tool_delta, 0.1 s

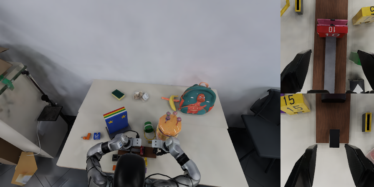R 139 966 317, -42 91 2, 9 2 100, 38. L -7 970 330, 51 86 -5, -7 -2 -100, 68. Camera 1030, 2 77 64, 100 -3 0

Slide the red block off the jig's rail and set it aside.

R501503498499500500499 L508497502501498503499
